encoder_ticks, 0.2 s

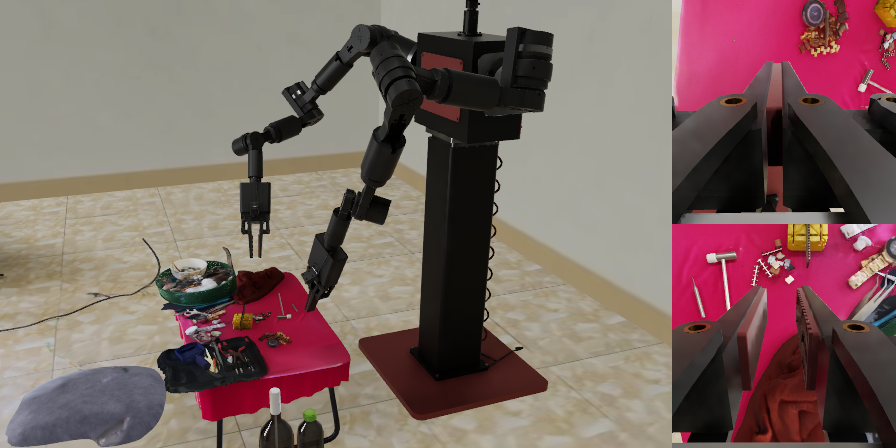R joints -74 60 77 -80 69 62 -50, 518 -195 167, 15 48 -86, 95 -31 0, 18. L joints -12 59 -132 100 115 8 -130, 466 188 159, 12 -40 -91, 23 -88 42, 0. Camera 941 1677 956, -32 -88 -34, -94 34 0
1210,2734,2921,1134,2837,2753,1479,18,1909,2721,541,3181,3360,2143,565,0

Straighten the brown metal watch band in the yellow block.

done
